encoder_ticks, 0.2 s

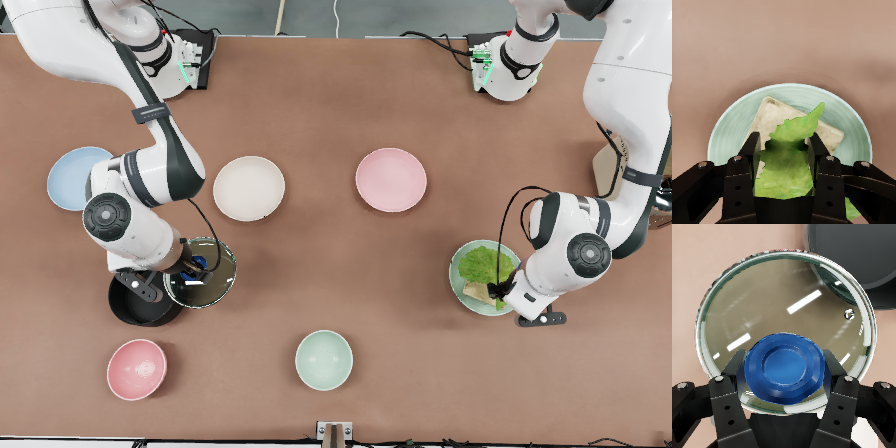R joints 17 28 2 -98 1 126 50, 632 -313 160, -1 3 -100, -54 -84 -2, 61. L joints -9 36 -3 -97 3 134 -18, 668 411 90, 1 0 -100, 8 -100 0, 42. Camera 834 9 1055, -33 0 -94, -1 100 0
2236,2367,2066,929,2063,3487,2613,61,1950,2455,2017,940,2087,3568,1846,42

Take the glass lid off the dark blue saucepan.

2285,2380,2067,913,2040,3516,2674,21,1955,2436,2014,931,2080,3553,1849,42
